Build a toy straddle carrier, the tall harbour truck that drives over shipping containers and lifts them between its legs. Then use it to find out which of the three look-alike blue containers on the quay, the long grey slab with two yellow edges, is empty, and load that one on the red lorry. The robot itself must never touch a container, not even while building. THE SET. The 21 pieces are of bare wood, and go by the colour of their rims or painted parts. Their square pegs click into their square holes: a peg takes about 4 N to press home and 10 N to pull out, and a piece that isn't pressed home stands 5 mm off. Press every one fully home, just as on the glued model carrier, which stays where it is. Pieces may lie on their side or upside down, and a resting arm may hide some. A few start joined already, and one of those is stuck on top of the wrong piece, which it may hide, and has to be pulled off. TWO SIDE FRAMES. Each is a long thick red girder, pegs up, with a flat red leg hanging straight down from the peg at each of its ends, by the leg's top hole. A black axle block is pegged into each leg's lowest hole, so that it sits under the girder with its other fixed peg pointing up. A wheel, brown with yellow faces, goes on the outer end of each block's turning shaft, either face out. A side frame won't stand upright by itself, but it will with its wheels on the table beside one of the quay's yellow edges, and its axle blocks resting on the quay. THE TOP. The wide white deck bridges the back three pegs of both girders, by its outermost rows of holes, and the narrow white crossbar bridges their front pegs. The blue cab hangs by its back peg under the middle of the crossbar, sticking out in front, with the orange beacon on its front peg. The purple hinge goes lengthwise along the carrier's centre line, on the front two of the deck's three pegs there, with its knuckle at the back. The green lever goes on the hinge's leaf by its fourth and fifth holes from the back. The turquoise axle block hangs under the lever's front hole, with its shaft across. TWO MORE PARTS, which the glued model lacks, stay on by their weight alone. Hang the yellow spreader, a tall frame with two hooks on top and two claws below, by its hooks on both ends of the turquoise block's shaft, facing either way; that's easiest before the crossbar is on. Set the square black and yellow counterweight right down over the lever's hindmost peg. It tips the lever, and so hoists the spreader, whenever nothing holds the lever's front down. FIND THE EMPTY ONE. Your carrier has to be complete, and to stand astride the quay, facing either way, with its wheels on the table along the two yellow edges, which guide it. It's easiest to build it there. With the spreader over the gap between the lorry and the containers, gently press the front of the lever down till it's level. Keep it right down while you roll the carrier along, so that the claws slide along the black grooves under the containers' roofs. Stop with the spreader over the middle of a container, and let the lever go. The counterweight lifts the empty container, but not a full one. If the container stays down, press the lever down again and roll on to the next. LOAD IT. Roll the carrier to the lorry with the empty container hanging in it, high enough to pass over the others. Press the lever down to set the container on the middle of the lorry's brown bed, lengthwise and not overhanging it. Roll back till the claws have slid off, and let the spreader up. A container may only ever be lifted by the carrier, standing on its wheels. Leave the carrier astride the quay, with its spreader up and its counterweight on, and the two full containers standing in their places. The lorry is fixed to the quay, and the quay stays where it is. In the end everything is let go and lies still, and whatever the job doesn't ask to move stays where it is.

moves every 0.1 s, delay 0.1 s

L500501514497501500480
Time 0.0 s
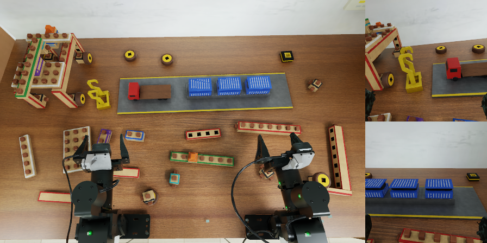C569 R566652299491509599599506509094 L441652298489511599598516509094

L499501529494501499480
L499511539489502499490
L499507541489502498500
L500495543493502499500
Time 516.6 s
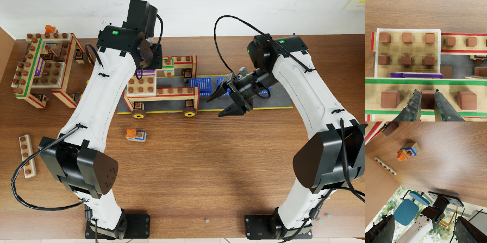C569 R521646317428566478563551442053 L471640354497588548600501504013

L500507501
L500507501
L500506501
L500507501
L500507500
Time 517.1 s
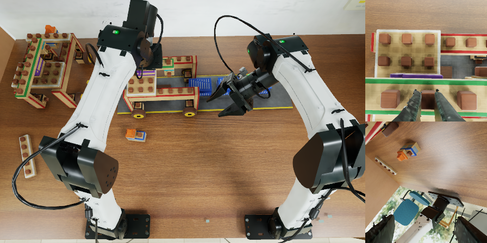C569 R521646317428566478563551442053 L471640354497588548600501504013

L500507500
L500507500
L500506499
L500499498
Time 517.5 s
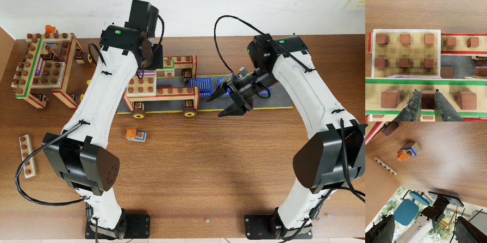C569 R521646317428566478563551442053 L472642355497588547600502504013

L500499498
L500499498
L500499498
L500499498
L500499498
L500499498
L500499498
L500499498
L500499498
L500500499500500500508
L500500500
L500500500500500500514
L500500500500500500508
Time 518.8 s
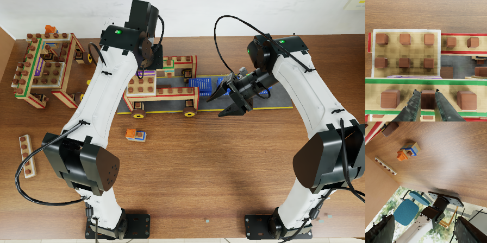C569 R521646317428566478563551442053 L471643355497588547600502504016

L500498502
L500498502
L500497502
L500498502
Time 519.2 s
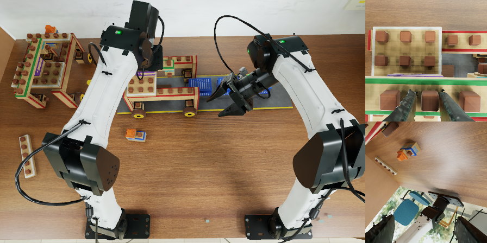C569 R521646317428566478563551442053 L471643354497589546600502504022

L500498502
L500499503
L501500505
L501509503499500500500
L502518502497500500500
L503529498493501499500
L504540493488501499500
L504553487483501500500
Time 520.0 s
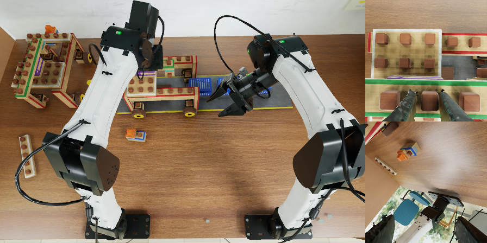C569 R521646317428566478563551442053 L471643355497588547600502504021

L505563482479501499500
L506572479476501499500
L506581475472501499500
L506580475473501500500
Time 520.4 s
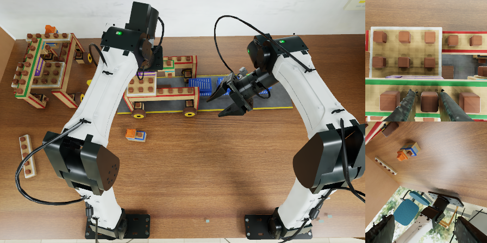C569 R521646317428566478563551442053 L471644355497589546600501504021

L506574475475501500500
L506574475475501500500
L506574475475501500500
L506574475474501500500
L506574475474501500500
L505557482481501500500
L504540489487501500500
L503527494492501500500
L502517499495500501500
L501506501499500501500
L500492505502500501500
L500488503
L501484503
L501477504
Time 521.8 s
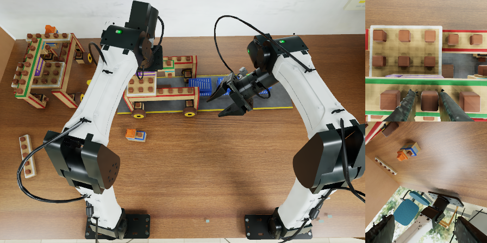C569 R521646317428566478563551442053 L471644354497590544600501504021

L501470505505500500500
L501473506506500500500
L501479506505500500500
L501486505504500500500
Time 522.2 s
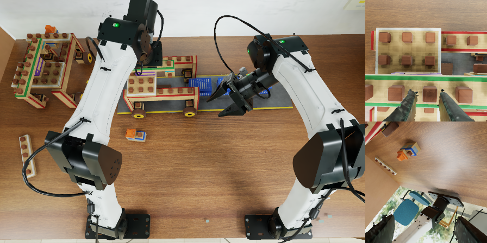C569 R521646317428566478563551442053 L471640354497590544600501504021

L501488505504500500500
L501488504504500500500
L501488504504500500500
L501489503504500500500
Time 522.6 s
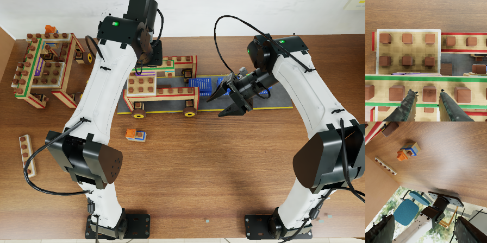C569 R521646317428566478563551442053 L471639355497590544600501504021

L500492502
L500494501
L500495501
L500495501
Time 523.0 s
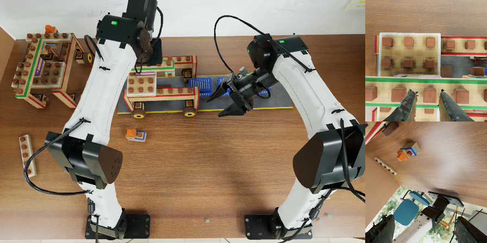C569 R521646317428566478563551442053 L471638355497589546600502504021

L500496500
L500496500
L500497500
L500497500
L500498499
L500498499
L500498499
L500498499
L500498499
L500498499
L500498499
L500498499
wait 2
L492491492501500499500
L484483486502500499500
L469489477504499498500
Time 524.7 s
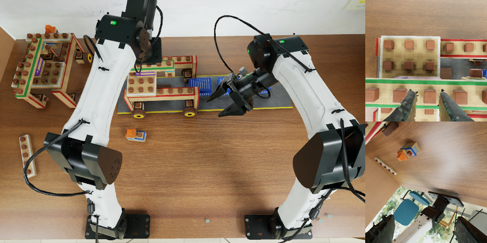C569 R521646317428566478563551442053 L470635354497587548600501504021

L456502472505498497500
L450518468503498498532
L452527467502498499532
L455535467502499499515
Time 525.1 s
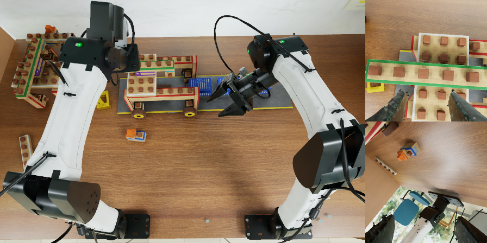C569 R521646317428566478563551442053 L453632346495581559599499510052

L454540466502498499500
L455544466502498500500
L457547467502498500500
L463547471501498500500
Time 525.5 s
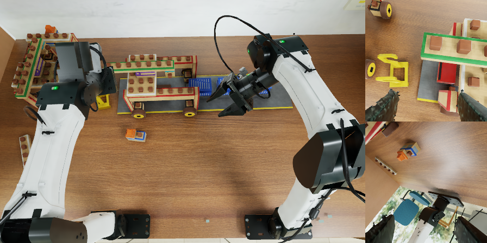C569 R521646317428566478563551442053 L438640337490575565599499516052

L467547474500498500500
L474549482498499500500
L477552487496499499500
L487547497495501498500
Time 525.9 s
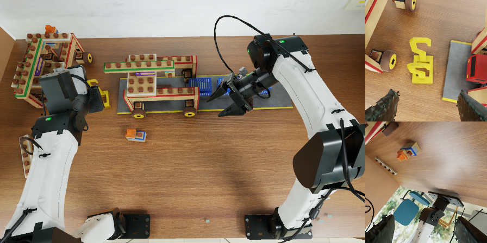C569 R521646317428566478563551442053 L425651331484571569597500522052

L494543505494502497500
L500533507495503497500
L501523504495502497500
L502518500496502497500
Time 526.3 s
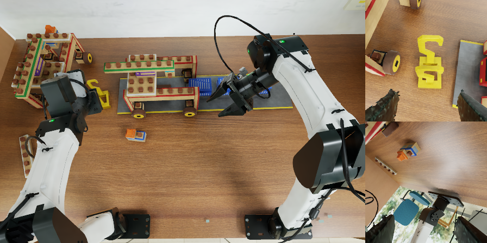C569 R521646317428566478563551442053 L422657333483570569597501522052

L502517500496501497500
L501517500496501497500
L501517500496501497500
L501517500496501497500
L501517499496501497500
L501514499497501498500
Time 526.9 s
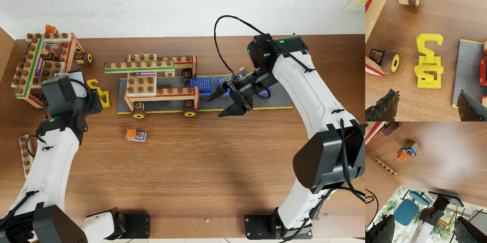C569 R521646317428566478563551442053 L422658333484571569598500522052

L501509499
L501507498
L501507497
L501505498
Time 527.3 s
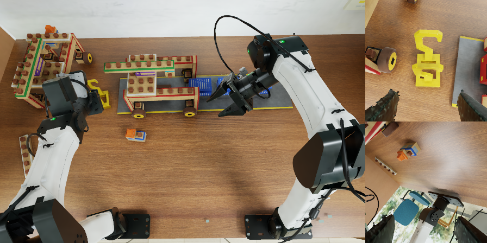C569 R521646317428566478563551442053 L422660333486572568598499521052

L500503499
hold
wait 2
L499499505501500501500
L498496510502500502500
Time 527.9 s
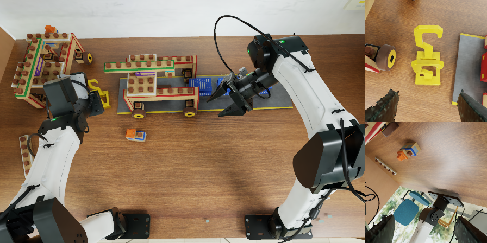C569 R521646317428566478563551442053 L422661333486572568598499521052

L497501512
L497502513
L497503515
L497503516
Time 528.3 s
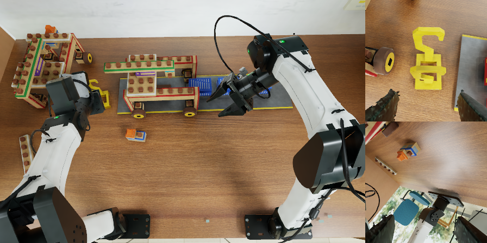C569 R521646317428566478563551442053 L422664336486572567598500521052

L497503516
L497502517
L498500515
L498499514
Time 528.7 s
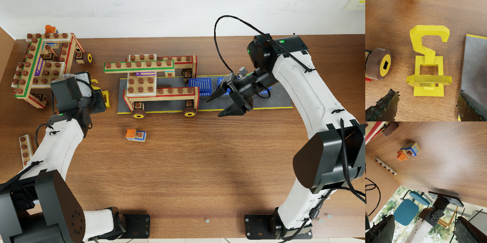C569 R521646317428566478563551442053 L421669339486573567598500521052

L498494511
L499491509
L500489508
L500489508
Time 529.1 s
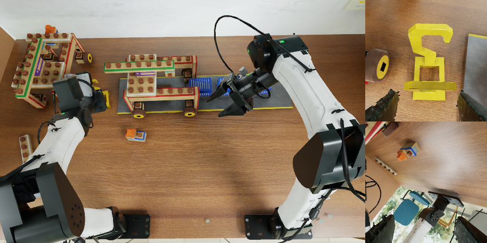C569 R521646317428566478563551442053 L420671340486573567598500521052

L499489508
L499489508
L499489508
L499492506
L500496503
hold
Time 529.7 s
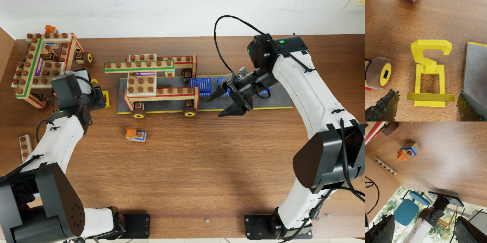C569 R521646317428566478563551442053 L420668342485571569598500521052

hold
L501500500499500499460
L500501500499500499460
L500501499499500499465
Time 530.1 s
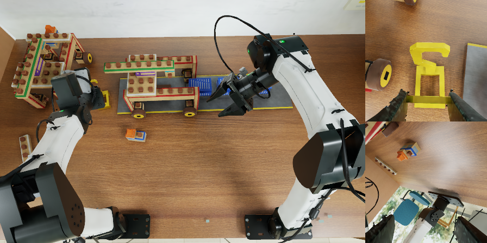C569 R521646317428566478563551442053 L420668342485571569598500521035

L501501499500500500465
L501501499500500500465
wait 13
R501498497506496501500 L502481498501501500490
R502496493512492502500 L504462497503503500490
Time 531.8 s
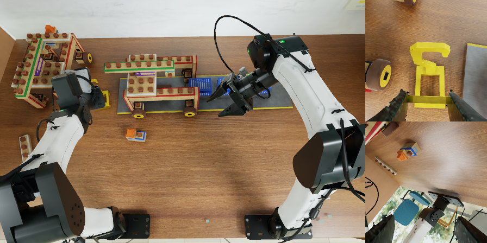C569 R521646317428566478564551442053 L420668342485571568598501521035

R503495491517488503500 L509444489505507501490
R504492491521485504500 L512429487510512502490
R504491492524483504500 L516420486514516503490
R505493493525482503500 L520420485515519504490
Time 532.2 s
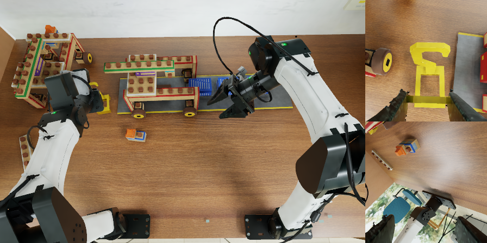C569 R521645315428566479567559455053 L424659335489574567599500516035

R505494493527481503500 L521426481513520504490
R505494493527480503500 L522430479513521504490
R506494492528479503500 L525431477515522504490
R506494493528479503500 L529431475516524505490
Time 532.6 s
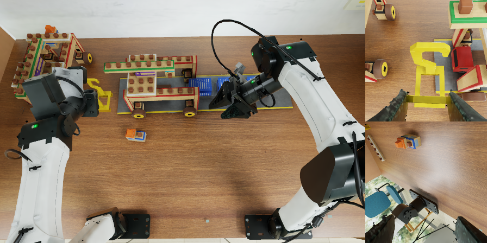C569 R522644313428568482570570485053 L431640326502567574600501496035

R506494493529479503500 L538442473517526504490
R506494493528479502500 L545452472518529504490
R506494492528479502500 L555466472519532503490
R506494493528479502500 L563482471518534502490
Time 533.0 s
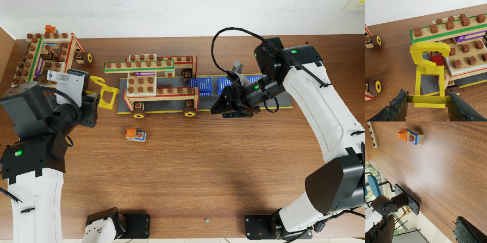C569 R523642311429569486567572516053 L442626317518555581596508473035

R506494493529478501500 L570499475517536501490
R506494493530477501500 L571508477517536500490
R507494492531476501500 L567517480515534498490
R507494492532475501500 L563522481513531497490
